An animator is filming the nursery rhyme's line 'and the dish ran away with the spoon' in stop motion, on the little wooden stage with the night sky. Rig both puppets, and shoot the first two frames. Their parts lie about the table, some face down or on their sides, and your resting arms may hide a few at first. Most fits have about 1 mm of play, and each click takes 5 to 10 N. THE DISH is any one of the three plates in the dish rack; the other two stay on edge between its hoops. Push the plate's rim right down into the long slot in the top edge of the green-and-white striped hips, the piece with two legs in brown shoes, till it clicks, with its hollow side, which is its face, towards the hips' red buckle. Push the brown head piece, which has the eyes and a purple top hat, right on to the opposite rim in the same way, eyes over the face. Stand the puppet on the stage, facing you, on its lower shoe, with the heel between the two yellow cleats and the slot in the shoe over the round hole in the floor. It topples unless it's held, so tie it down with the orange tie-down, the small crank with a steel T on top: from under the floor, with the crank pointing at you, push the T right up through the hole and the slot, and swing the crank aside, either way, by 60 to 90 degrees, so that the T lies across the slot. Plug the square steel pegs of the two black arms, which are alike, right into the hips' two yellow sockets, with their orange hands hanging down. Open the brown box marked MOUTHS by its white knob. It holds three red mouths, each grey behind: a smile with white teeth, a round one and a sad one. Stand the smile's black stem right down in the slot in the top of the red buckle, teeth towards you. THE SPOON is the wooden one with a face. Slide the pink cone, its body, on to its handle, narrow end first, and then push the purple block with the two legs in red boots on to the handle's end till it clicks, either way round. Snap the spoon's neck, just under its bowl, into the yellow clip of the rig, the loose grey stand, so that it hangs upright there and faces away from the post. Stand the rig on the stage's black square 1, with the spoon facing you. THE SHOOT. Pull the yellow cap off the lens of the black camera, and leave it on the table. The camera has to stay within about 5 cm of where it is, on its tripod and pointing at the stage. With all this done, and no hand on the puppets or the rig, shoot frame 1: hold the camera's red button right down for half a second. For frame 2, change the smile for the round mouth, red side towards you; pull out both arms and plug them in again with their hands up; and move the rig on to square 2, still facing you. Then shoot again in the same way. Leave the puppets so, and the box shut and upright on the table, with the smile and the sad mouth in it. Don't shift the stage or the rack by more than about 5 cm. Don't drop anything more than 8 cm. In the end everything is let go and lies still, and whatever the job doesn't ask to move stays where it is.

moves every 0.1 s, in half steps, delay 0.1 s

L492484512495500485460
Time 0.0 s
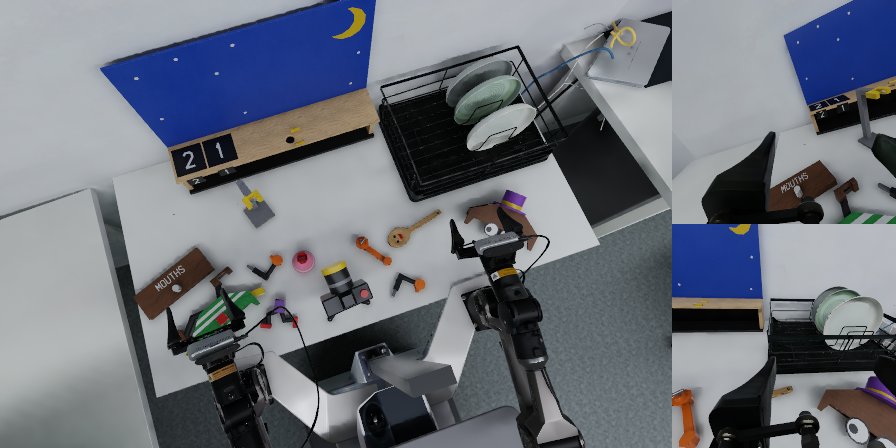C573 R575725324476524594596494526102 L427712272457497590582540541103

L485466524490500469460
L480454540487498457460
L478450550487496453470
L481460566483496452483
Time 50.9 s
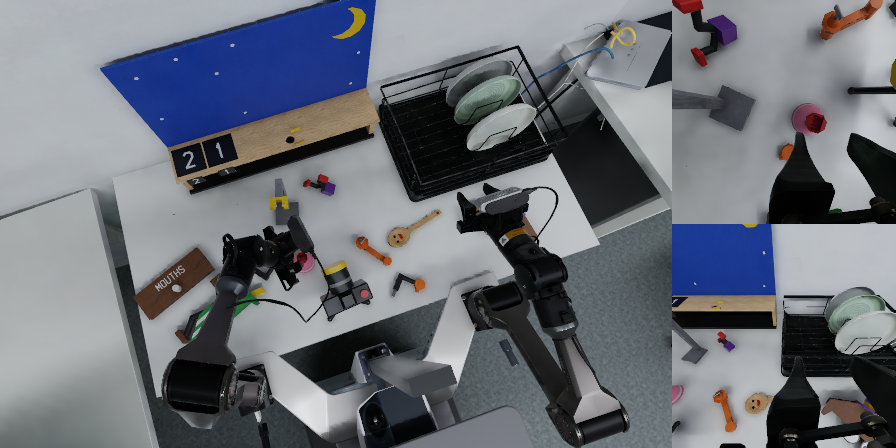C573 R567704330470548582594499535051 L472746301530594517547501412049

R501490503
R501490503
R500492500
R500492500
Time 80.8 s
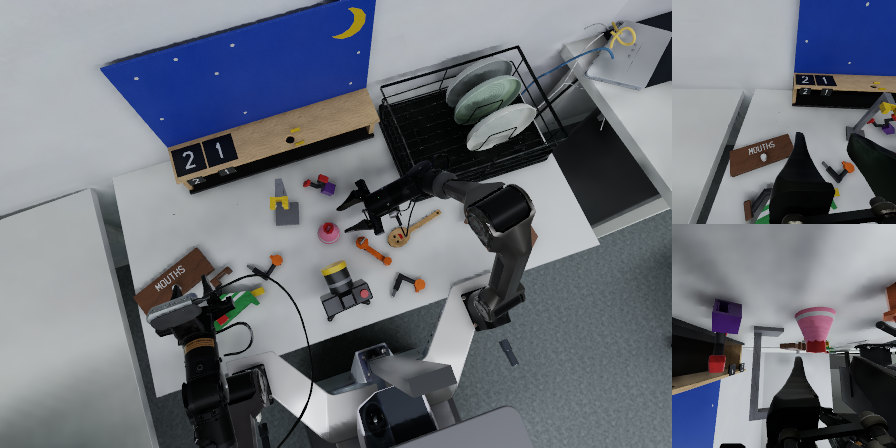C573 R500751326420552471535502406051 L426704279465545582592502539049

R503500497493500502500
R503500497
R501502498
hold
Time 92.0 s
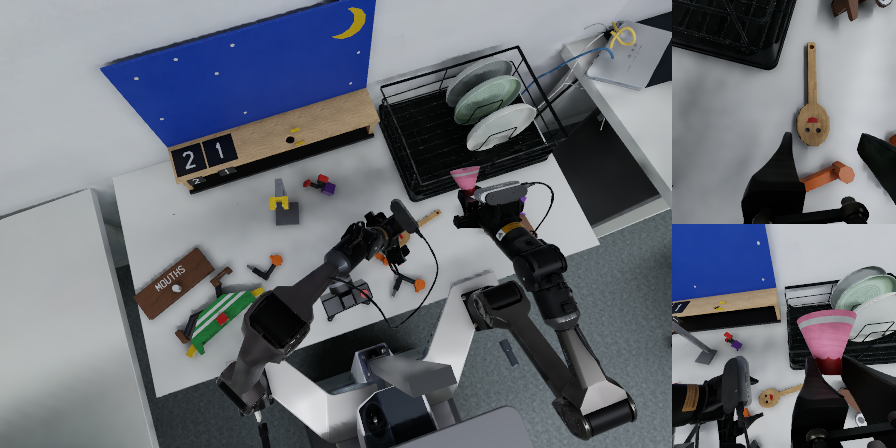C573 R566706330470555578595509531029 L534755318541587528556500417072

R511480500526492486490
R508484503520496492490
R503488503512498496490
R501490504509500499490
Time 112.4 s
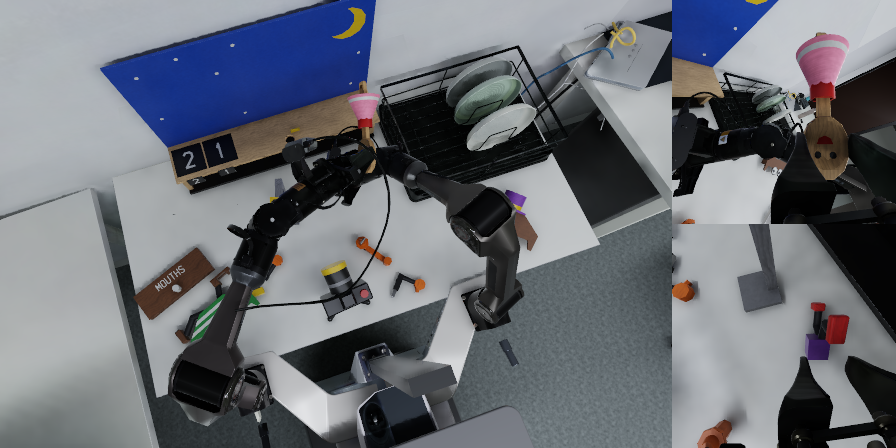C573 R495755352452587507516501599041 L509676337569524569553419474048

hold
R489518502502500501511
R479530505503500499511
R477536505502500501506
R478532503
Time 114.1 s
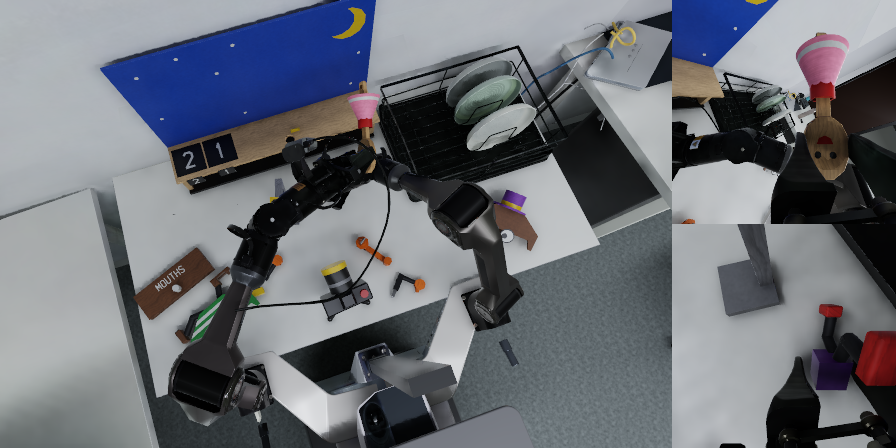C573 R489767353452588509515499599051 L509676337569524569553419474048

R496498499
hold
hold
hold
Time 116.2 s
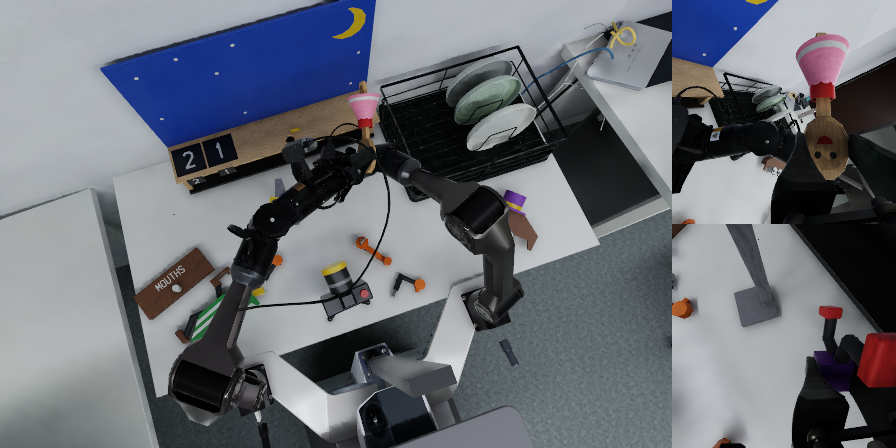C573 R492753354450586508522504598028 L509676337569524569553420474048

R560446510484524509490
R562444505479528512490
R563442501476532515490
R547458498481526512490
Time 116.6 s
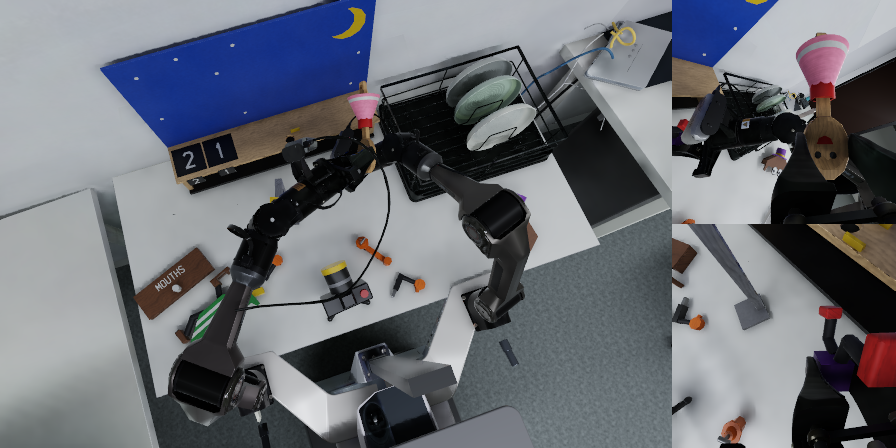C573 R500743357445583509535513593028 L509676337569524569553420474048

R544454496480528514490
R544448494478530515490
R549440494474536519490
R549436494474538520490
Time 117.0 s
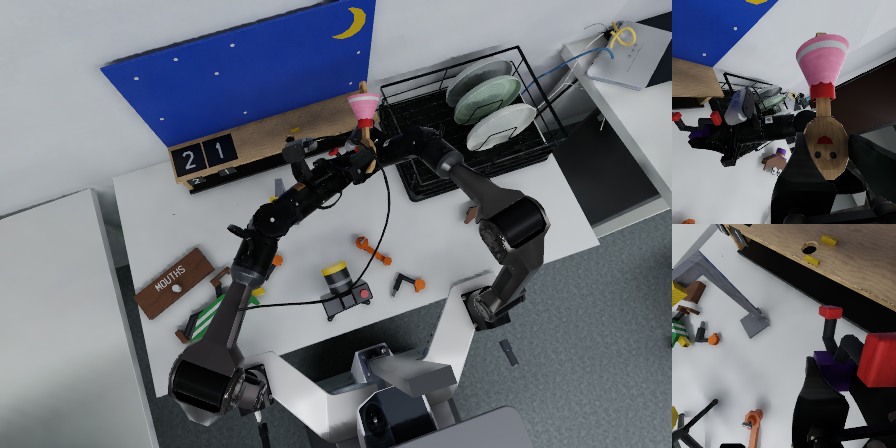C573 R507734358440579511549526584028 L509676337569524569553420474048

R541444493476536521490 L488488475499502502490
R534450493478532520490 L477476450
R528460493480526516490 L471468433499504502490
R526462492480526516490 L473478419500506506490
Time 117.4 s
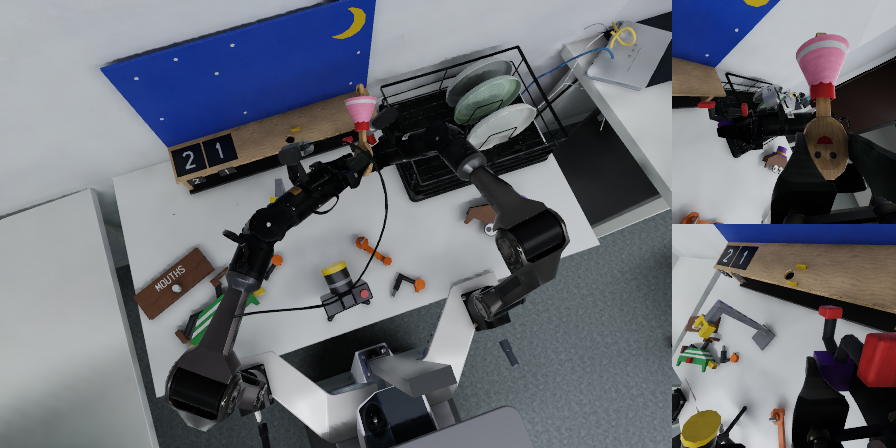C573 R511725358435574515559538571028 L507674334569524569554420474048

R526460492480526516490 L475494413498508512490
R524462492481526517490 L479508414495508515490
R524462492481526517490 L485530421493508519490
R524462493481526517490 L490550426494508523490
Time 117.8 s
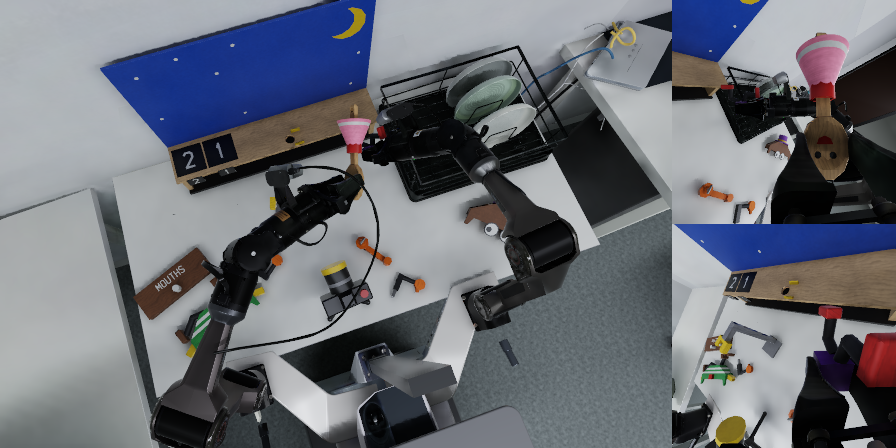C573 R514718358431570518565549559028 L503672321569528566558424472048

R524464493481524517490 L494560432493508525490
R523464495481524517490 L506572447495510528490
R523462495481524519490 L516580459495510528490
R521464495481524519490 L519582471497510527490
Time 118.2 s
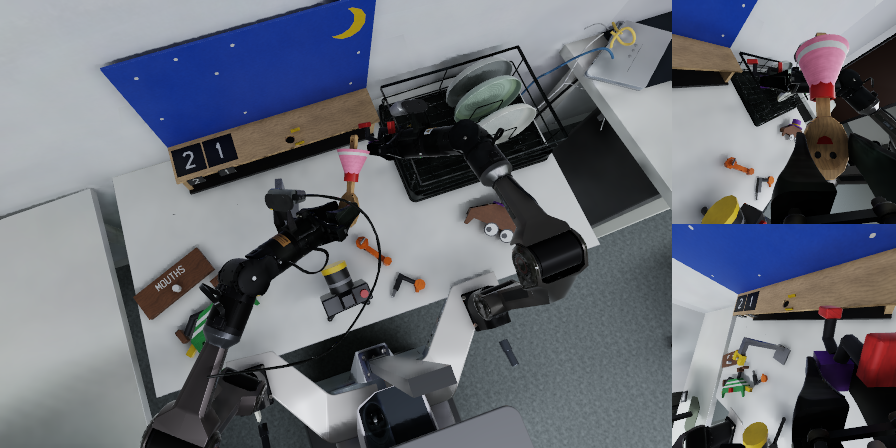C573 R517711358427564523567560543028 L503684310567542561568433470048

R520464497483524519490 L527580490498508523490
R522462497483526519490 L532574507502508520490
R522464499483524517490 L534568518504506518490
R522464499483524517490 L534564525504504514490
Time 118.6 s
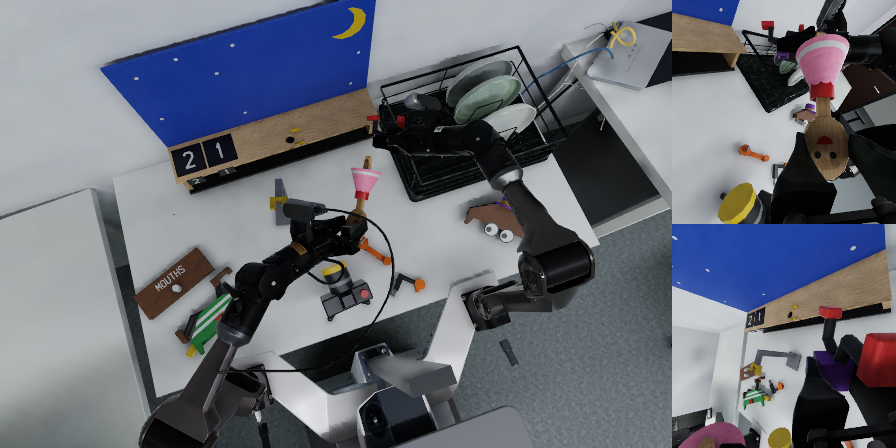C573 R520704359425559529565570529028 L507696309565550557574442467048

R522468499483522517490 L531554528502502511490
R518470498486520516490 L527544526502502507490
R516478497489516513490 L522534521
R510490489490512509490 L519524519501500503490
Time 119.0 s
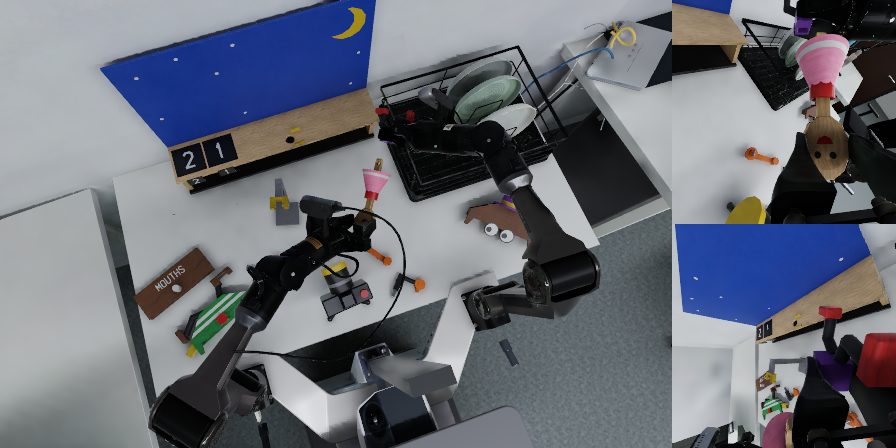C573 R521699359423555533562577517028 L512704313563554556577447465048

R507500486494508504490 L517518517
R505504485497506503490 L516516514
R503504486 L514510513
R501506485 L514506513503498499490
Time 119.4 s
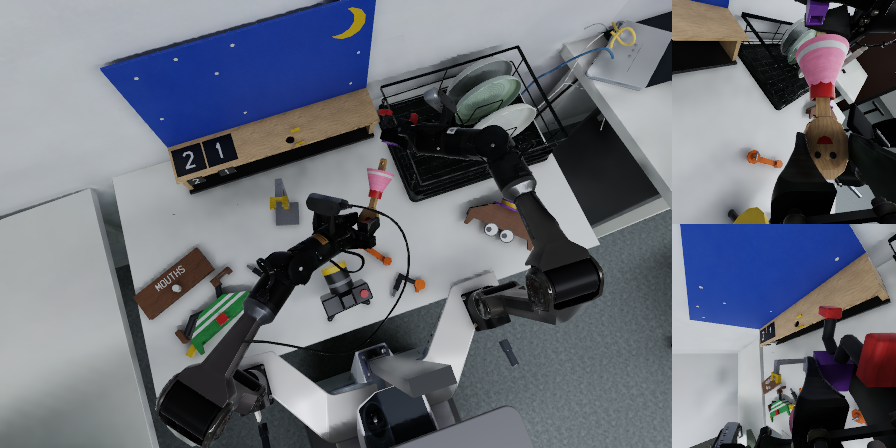C573 R522698358423554535561578513028 L513708315562555556578448465048

R501504485 L514506513
R499504485 L514506513
R500504487 L511504510
R501504492 L508498507
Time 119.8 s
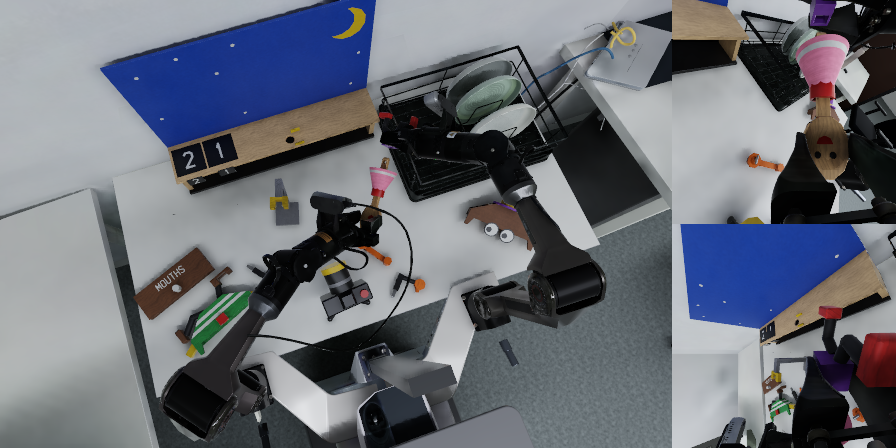C573 R522699356423554535561578513028 L515710316562555556578448465048

R502504494 L507494505
R503502497 L505494504
R501502496 L505494504
R501502496 L505494504
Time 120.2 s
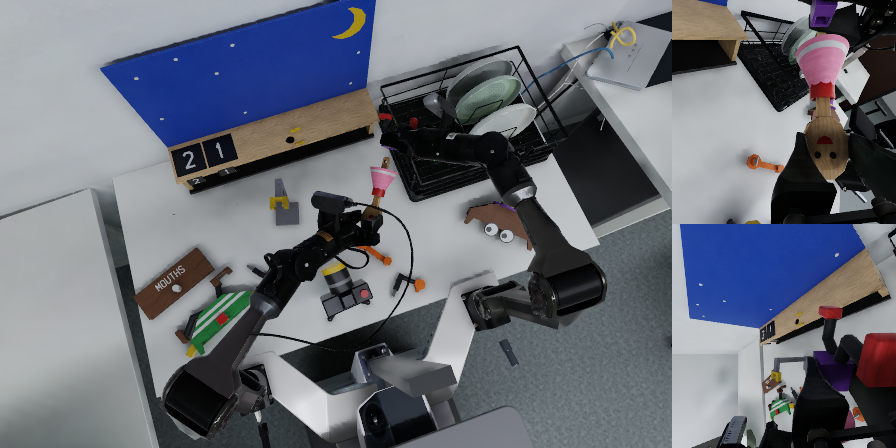C573 R522699355423554535561578513028 L515710317562555556578448465048

L504496501
L504498501
hold
hold
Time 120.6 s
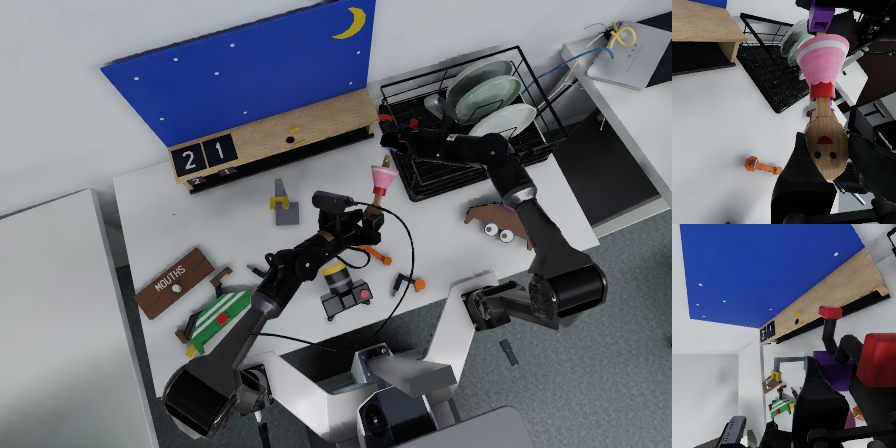C573 R522699355423554535561578512028 L516709317562554557578448465048

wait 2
R499500497
R498500495497500501490
R496500492
R496502492
R497502490497502501490
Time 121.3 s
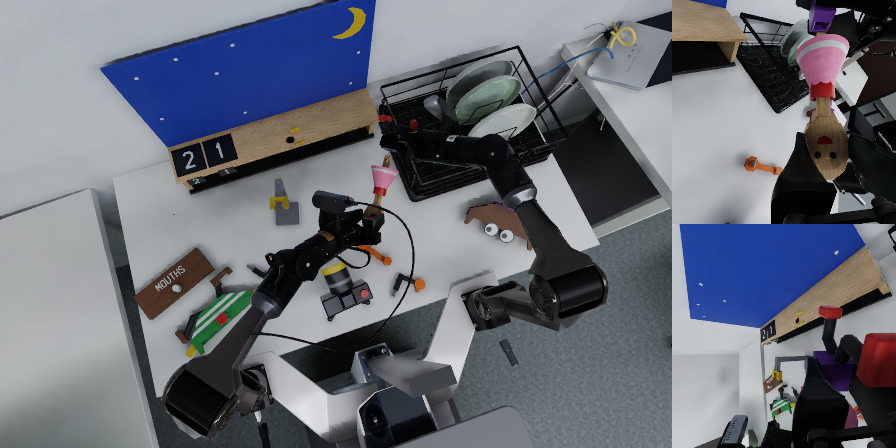C573 R522699354423554535560579512028 L516709317562554557578448465048

R497502490
R497502490
R499504491
R499504491
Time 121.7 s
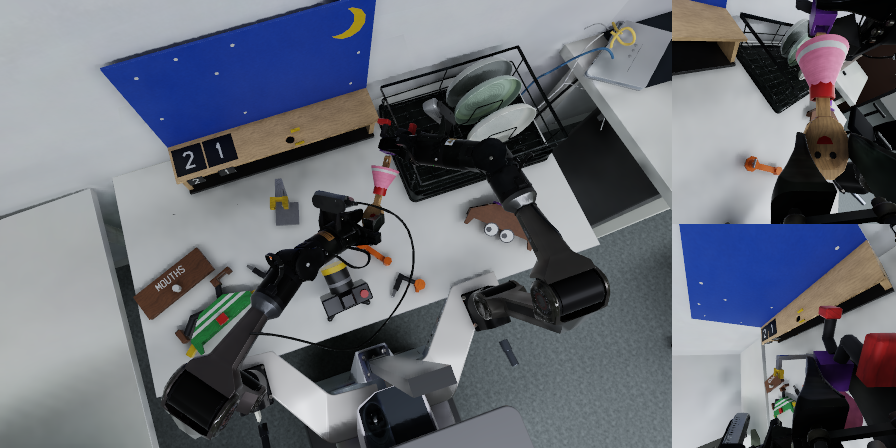C573 R521699352423553535560579510028 L516709317562554557578448465048

R499506491
R497506490
R497506490
R500504494
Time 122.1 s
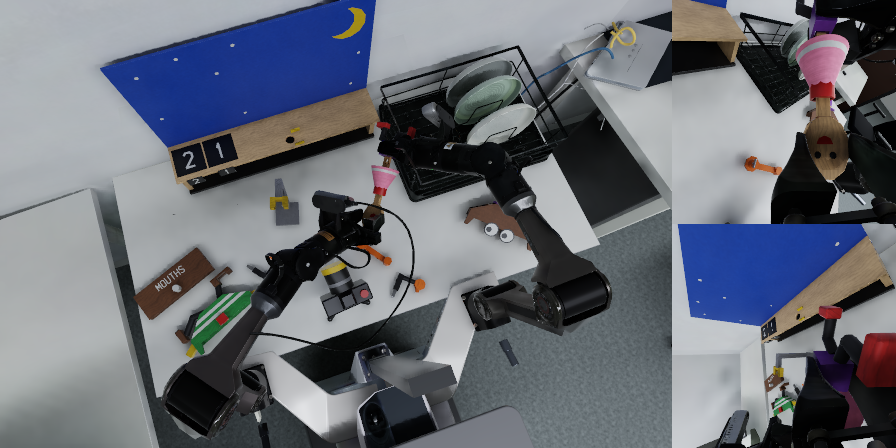C573 R521700351423553535560579510028 L516709317562554557578448465048

hold
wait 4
R499502496
R497504490
R496504486
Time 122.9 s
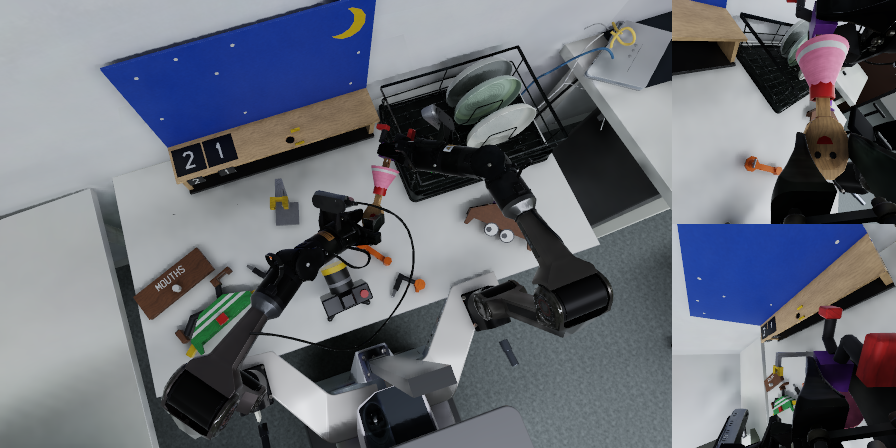C573 R521700350423553535560579510028 L516709317562554557578448465048

R496504486
R496504486
R495506483
R495508479
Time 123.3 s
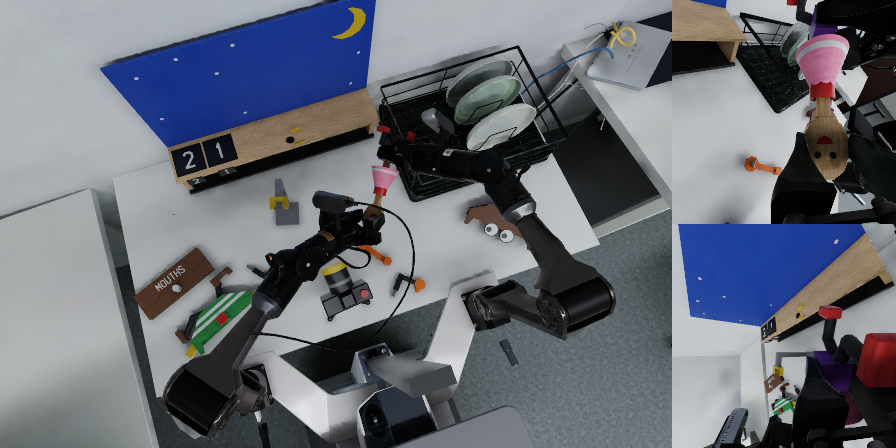C573 R521701349424553537560579510028 L516709317562554557578448465048

R492510474
R491510471498494499490
R490512469496492499490
R489510471496492499490
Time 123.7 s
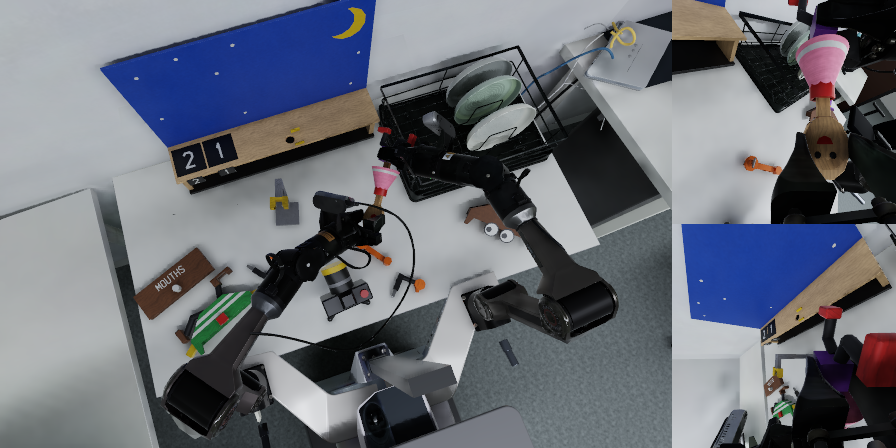C573 R521701348424552540560579510028 L516710317562554557578448465048

R490508475496492499490
R490504480496494499490
R493504485496494499490
R493504485496494499490
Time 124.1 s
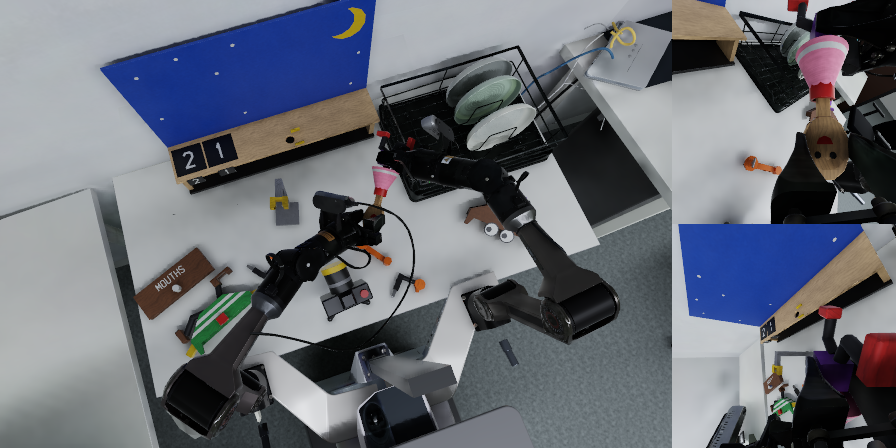C573 R521702347424552539560579510028 L516710317562554557578447465048

R493502485498494499490
R492502487498494499490
R494502487498494499490
R494502487498494499490
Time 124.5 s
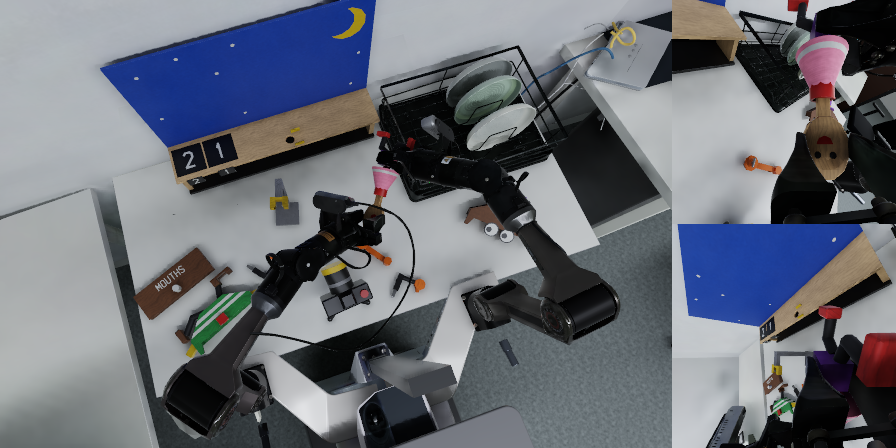C573 R520702346424553539561579511028 L516710316562554556578447465048

R494502487
R493502489
R495502490
R495502490
R494502492
R496502492 L499496502
R496502492 L499496502
R496500492 L499496502
R496500492 L499496502
R496502492 L499496502
R496500492 L499496502
R496500492 L499496504
R496500494 L499496504
R496500494 L499496504
R496500494 L499494502
R496500494 L499494504
R496500494 L499496504
R496500494 L499496504
R496500494 L499494504
R496500494 L499494502
R496500494 L499494504
R499500502500500500517 L499494504
R504498508502504501517 L499494504
R526486498503504499515 L499496504
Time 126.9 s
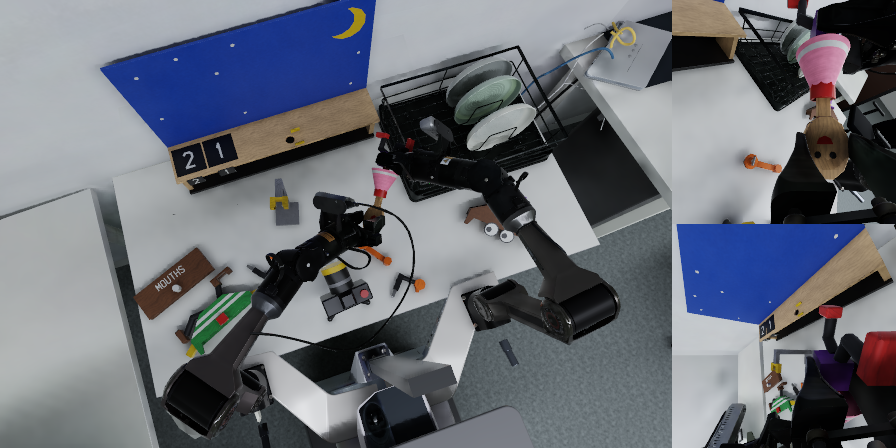C573 R518703342423554532560579513042 L516710317562554557578447465048

R559468512505514498500
R578484551512526489500 L493494485
R582508582518532479500 L484486473496502499490
R566512589520532479500 L485486471
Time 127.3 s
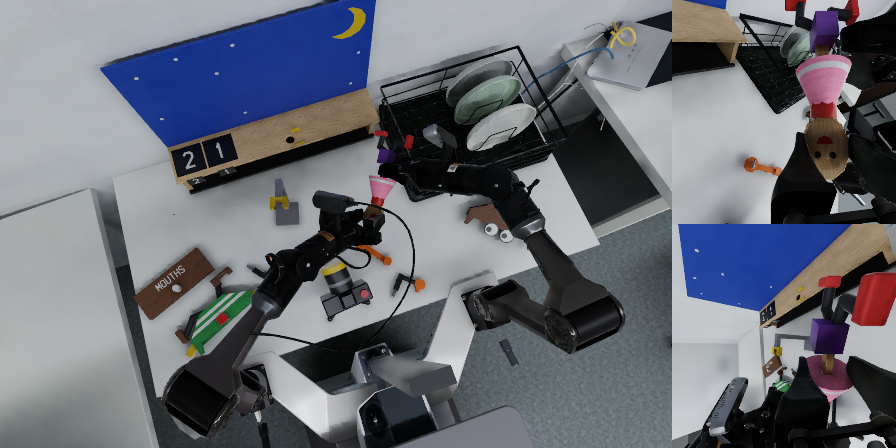C573 R523701339424557531562577513044 L516708317562553558578448465048

R560514606525534477500 L466484465497502503490
R558516626530538475500 L452484456498502506490
R554514629531538477500 L453486454497502508490
R549512627536534477500 L442486459500498506490
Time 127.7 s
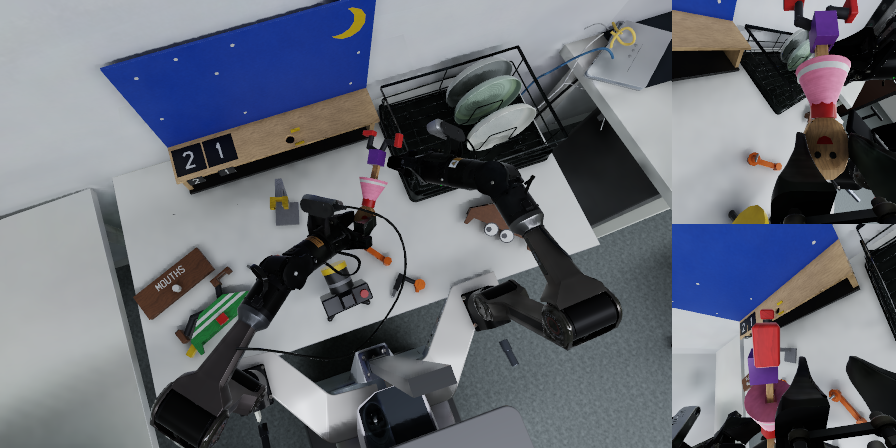C573 R529706347435564541574567513044 L510703313561552559578448465048

R544510628541530474500 L433488462499494508490
R539500613536526481500 L444496468499494508490
R532494613541522480500 L438500470499492508490
R526488613545518482500 L430502471500488511490
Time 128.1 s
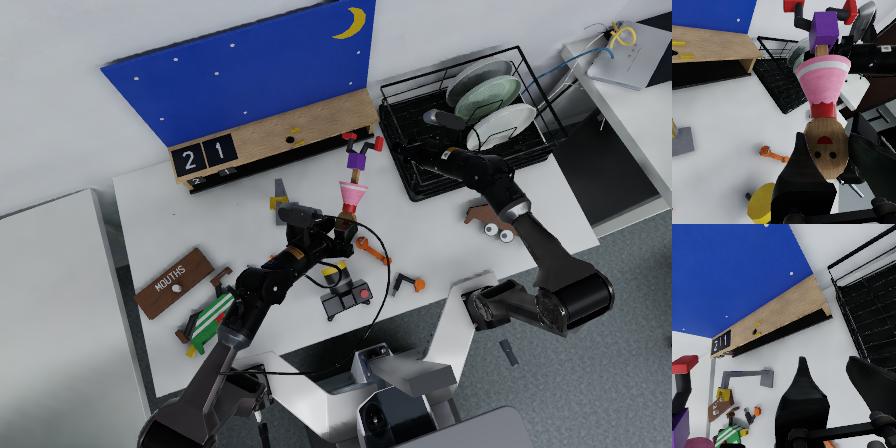C573 R533711360449567554584553515044 L499699309557552564581451468048

R523482603541516485500 L435506473500490511490
R519478598543512485500 L431506474500488511490
R510474592544508488500 L424508474502484513490
R504470592546506489500 L415510470501482515490
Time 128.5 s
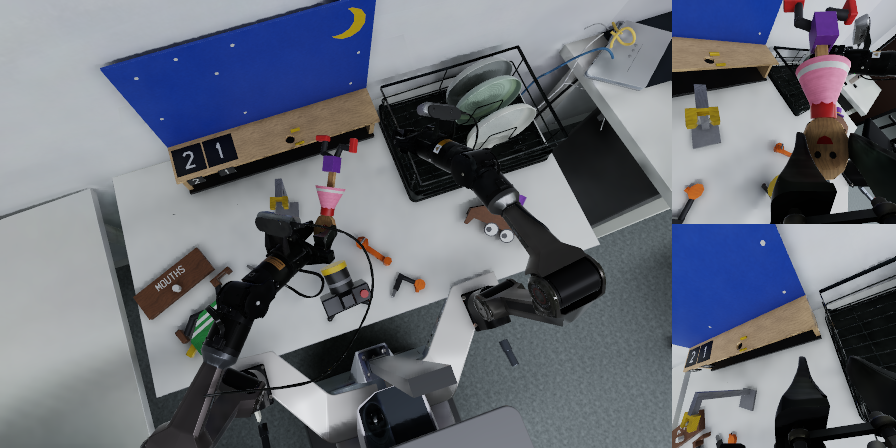C573 R533713369456563564589540521044 L488697306549552570585456473048

R500468585543504492500 L411512469503478516490
R496466577541502493500 L409516468503478516490
R495464570539500497500 L411518469503478516490
R490466566537498496500 L412520467500476517490
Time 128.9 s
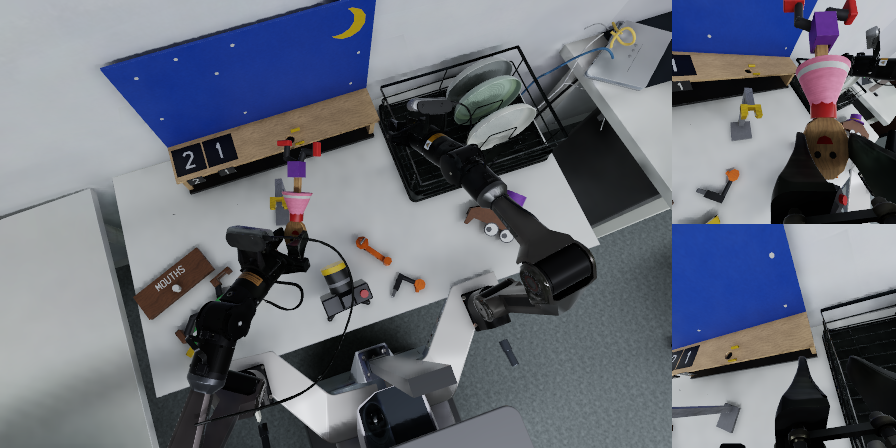C573 R531714376458558570591531528044 L475697303537552577591463481048

R487466561537496498500 L414520466502476520490
R484468558537494498500 L417520465500476519490
R479466554539492499500 L415522464500474519490
R473462554540490499500 L416524460500472519490
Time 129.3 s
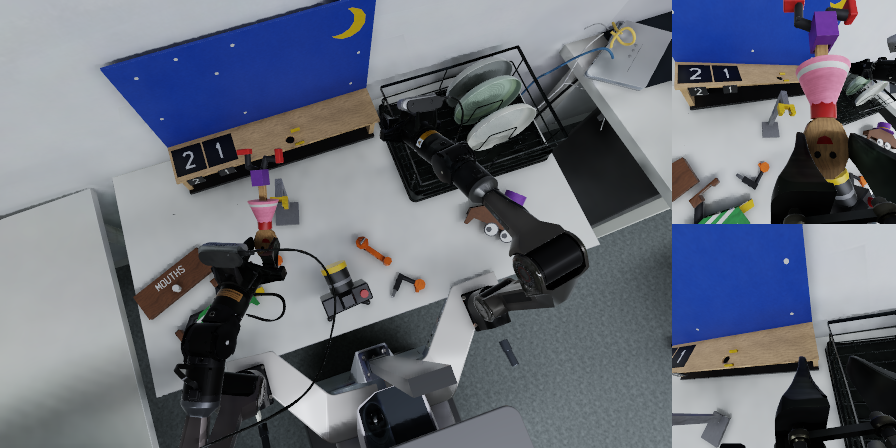C573 R526714380456552573590523537044 L459698298518551584596474495048

R474460550540490501500 L426524463500474517490
R469460546537486502500 L425526461498472516490
R463462540537484504500 L422526458498470518490
R463464534532484505500 L431522461498474516490
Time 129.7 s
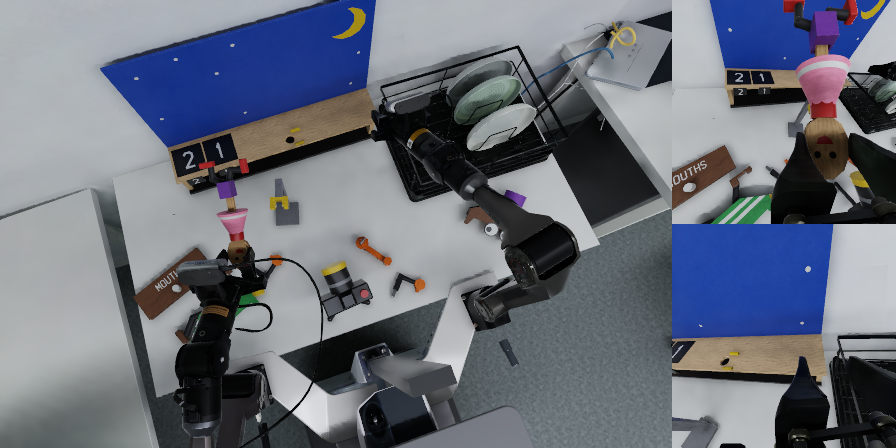C573 R521713384452545576587514547044 L446699292500550587598483510048

R449468525534478506500 L430524457498472518490
R438472519533474507500 L430526452498472518490
R443472516531474509500 L441524458497476516490
R438476508531470509500 L437524455496472518490
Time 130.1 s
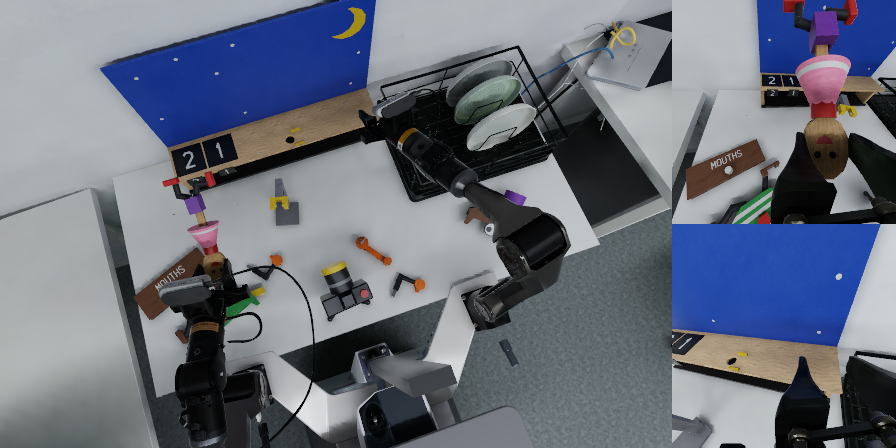C573 R512714384444538573581506559044 L435700286481547586596492525048

R429480498531466509500 L437524450495472520490
R437480497526470509500 L448524456497476516490
R436486488524466510500 L468520472497484509490
R433488481521462512500 L488514487497494503490
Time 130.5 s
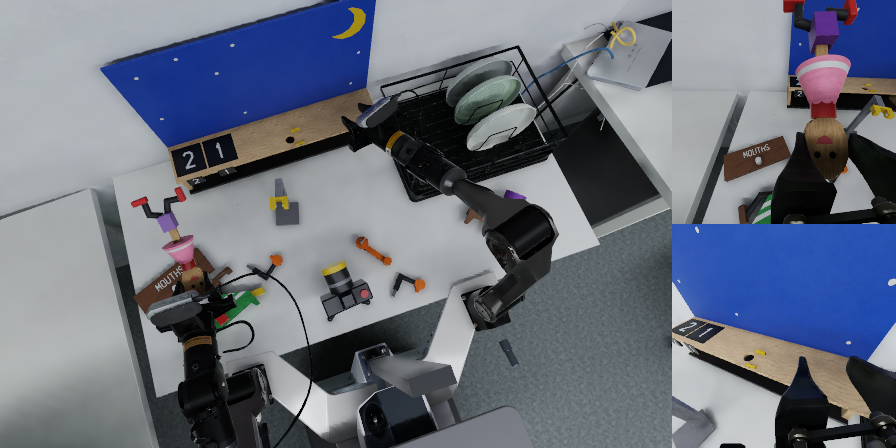C573 R501716381433533566570500571044 L427702279466545583593500538048

R441488481519464513500 L496510494
R440494473517462512500 L497510497
R439498464515460512500 L499510497
R444496466512464513500 L501510498
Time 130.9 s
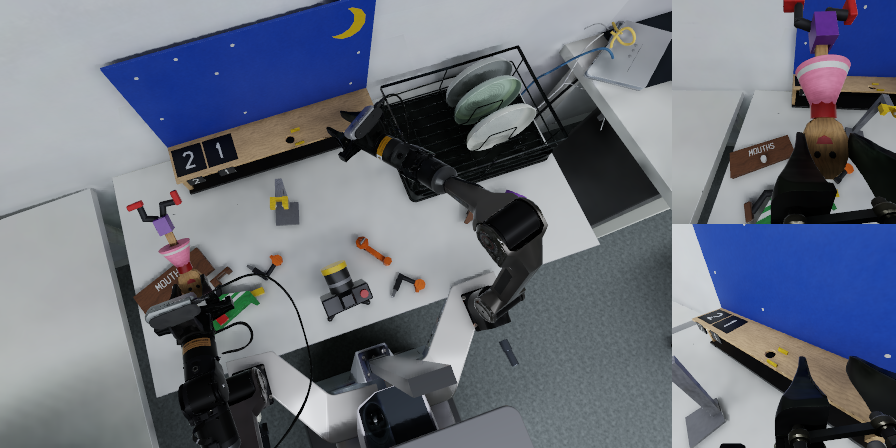C573 R493718377423530557558496581044 L426703279465545582593502538048

R445500457511462512500 L501508498
R448504450509458512500 L501504498
R455502454508462513500
R457508447504458512500
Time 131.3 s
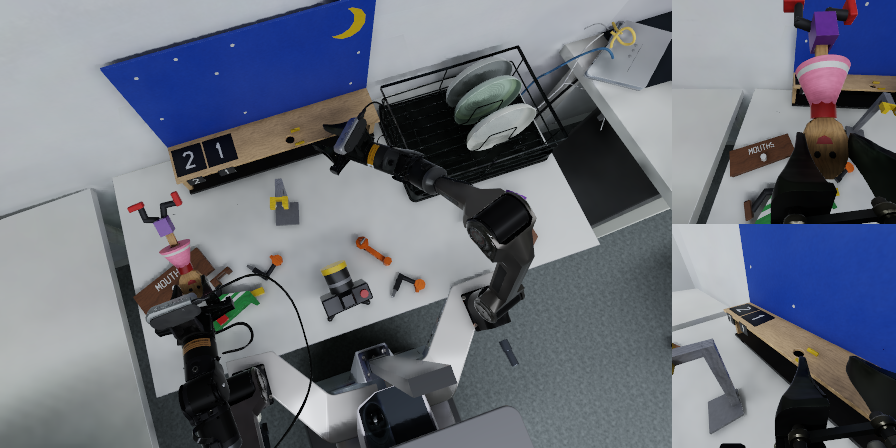C573 R483723367413529540540493592044 L426703279466545582592502538048

R459512441502458511500
R464510445500460513500
R469514438498458512500
R473512438496460511500
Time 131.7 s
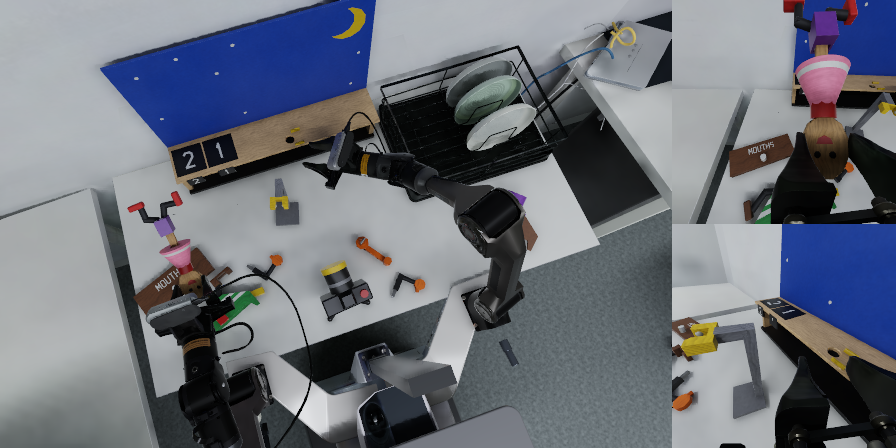C573 R477727359408529525524493597044 L426703279466545582593501538048

R479510440496462511500
R487502457496472511500
R493498466496476511500
R497496471494478511500
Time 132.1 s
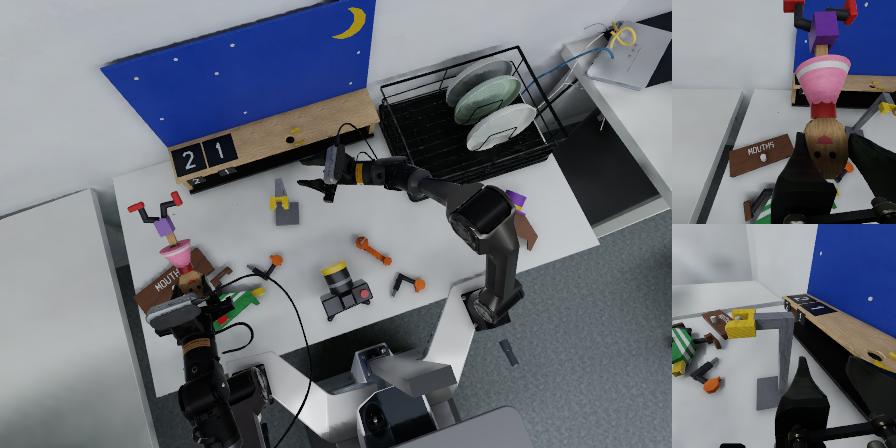C573 R473732349405530509508494600044 L426703279466545582593501538048

R497496471494478511500
R498496474494480511500
R501494479494482511500
R502492482494482511500
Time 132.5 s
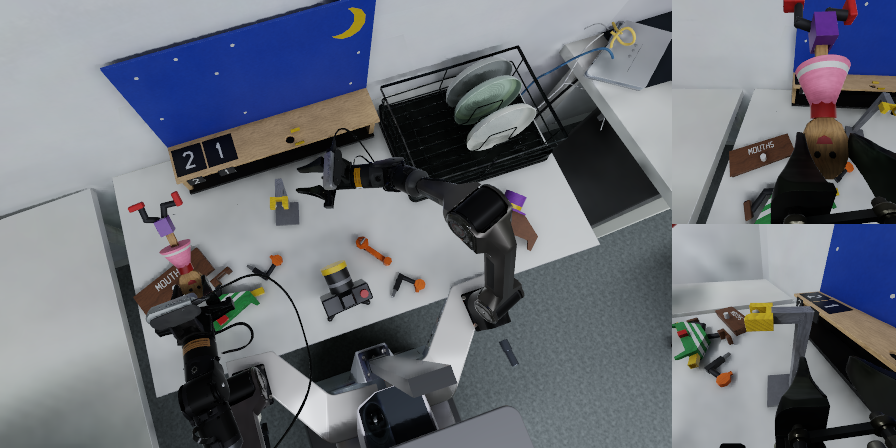C573 R472734346405530503501495600044 L426704279466545582593501538048

R502490484494484511500
R502492484494484511500
R502492484492484512500
R504488489493486513500
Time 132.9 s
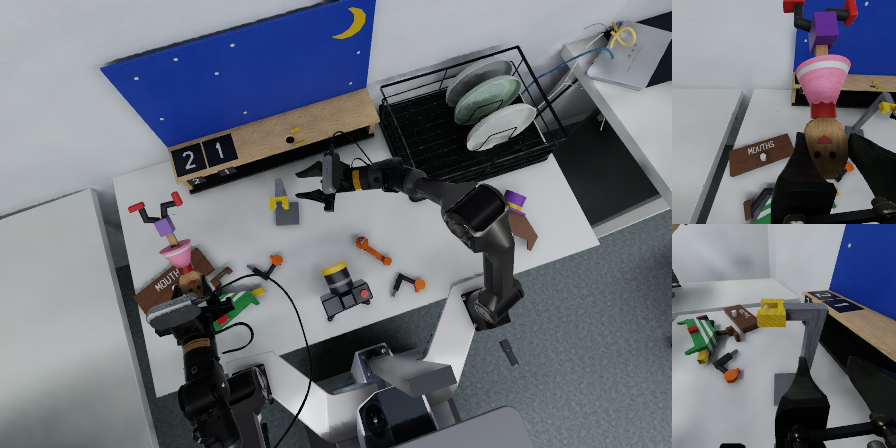C573 R472735343405531497496496600044 L426704279466546582593501538048

R505486493494490511500
R505484498494492511500
R506482500494492511500
R506482500496494511500
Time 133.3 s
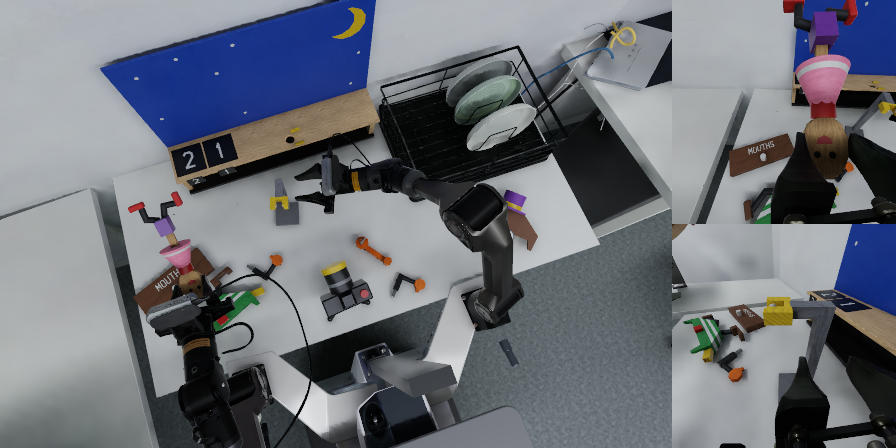C573 R471736342405531496494497600044 L426704279466546582593501538048

R508482501496494511500
R507484498496494511500
R506488500495496509500
R504492501498498506500
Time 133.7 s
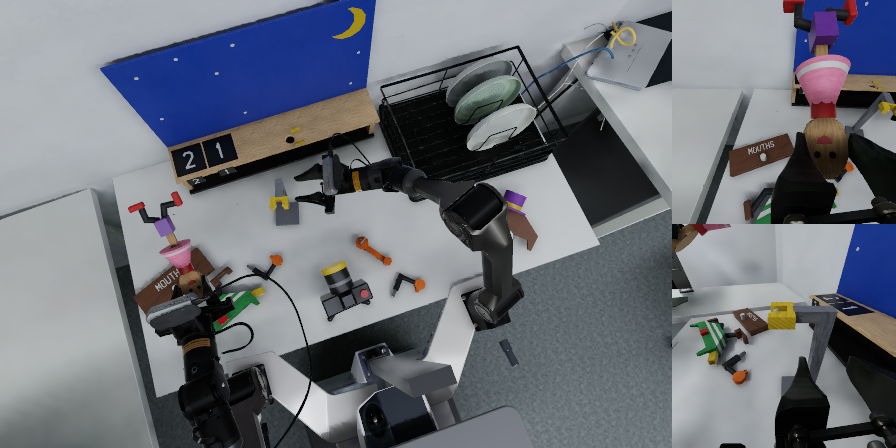C573 R472734341404527492492499600044 L426704279466546582593501538048

R502494501
hold
hold
hold
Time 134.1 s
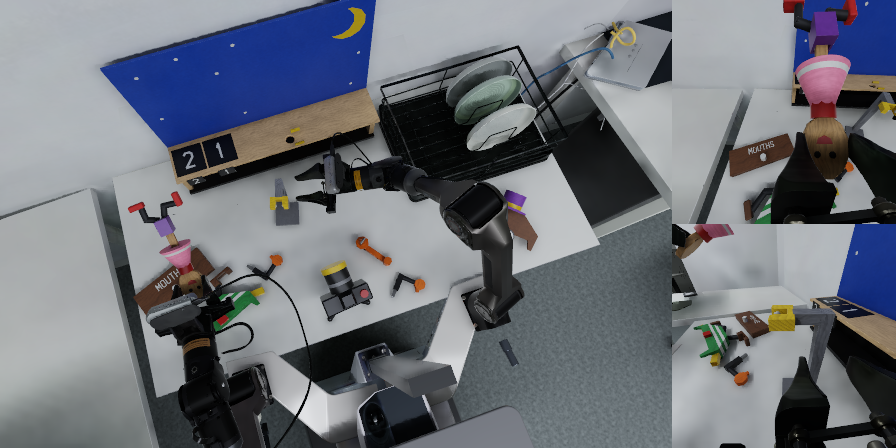C573 R472734341404526492491499600044 L426704279466546582593501538048

hold
R480502502
R463506502
R455508501
R456512497
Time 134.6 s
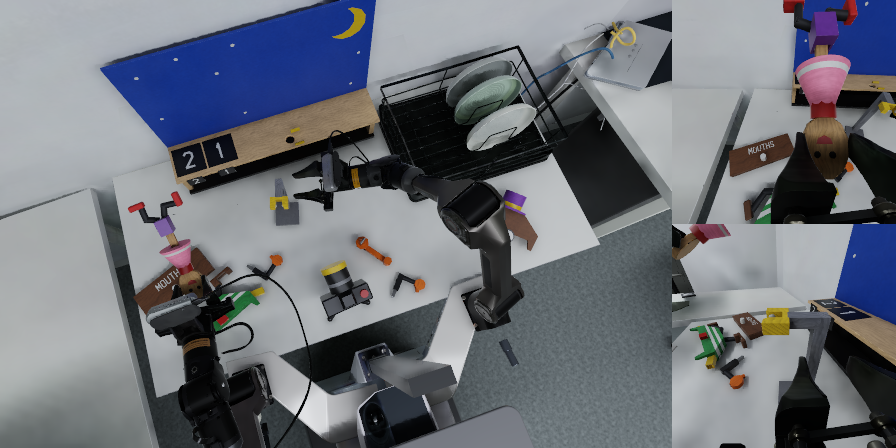C573 R469733342403525492492498600044 L426704279466546582593501538048

R463512496
R472510496
R475510498
R482508498
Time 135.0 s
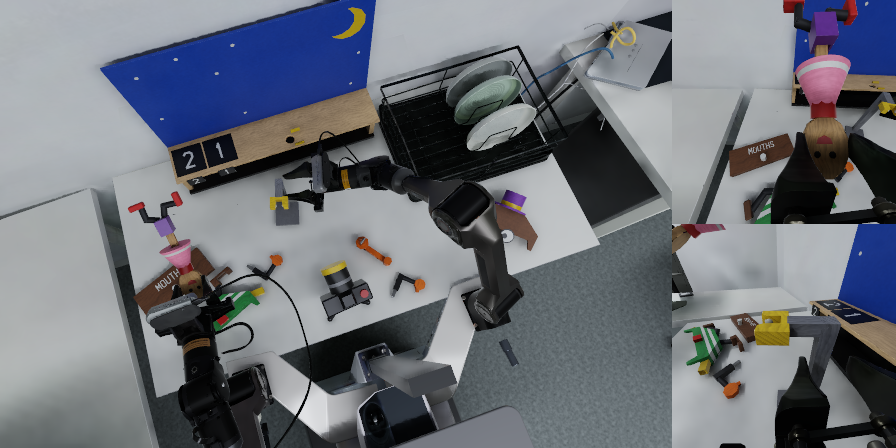C573 R464734342403525492491497600044 L426704279466546582593501538048

R482508496
R482508496
R479510495
R480510495
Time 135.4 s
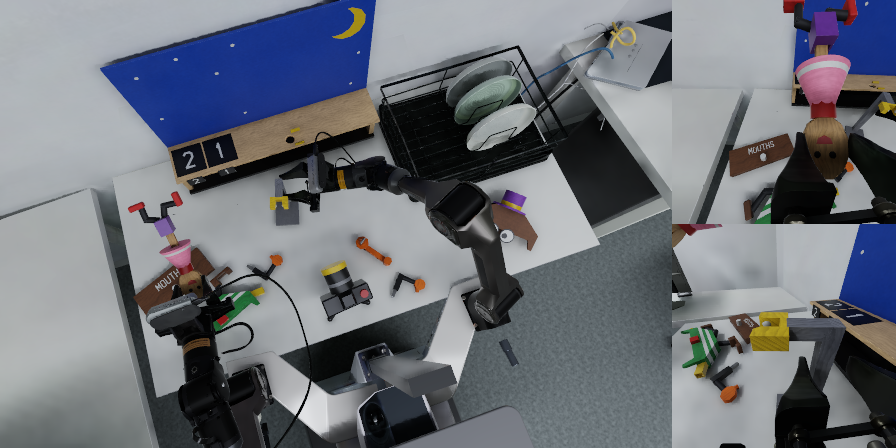C573 R462735342403525492491497600044 L426704279466546582593501538048

R487508495
R492506497
R494504498
R494504498
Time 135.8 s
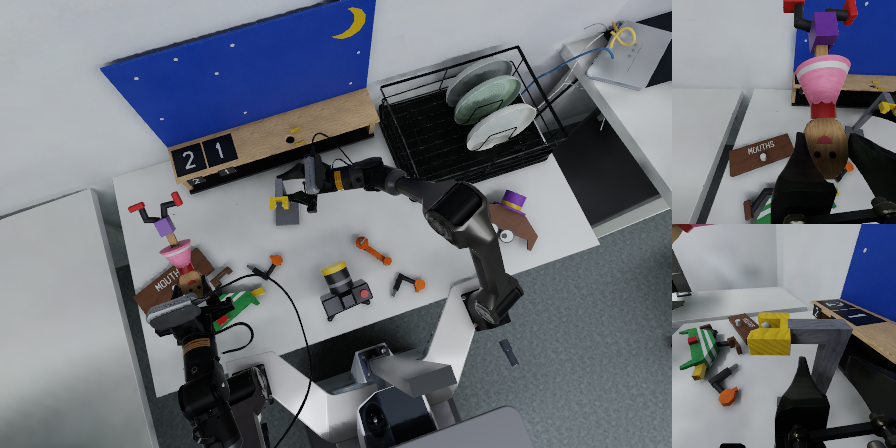C573 R461736342403525492491498600044 L426704279466546582593501538048

R494506498
R496504499
R498502499
R498500499
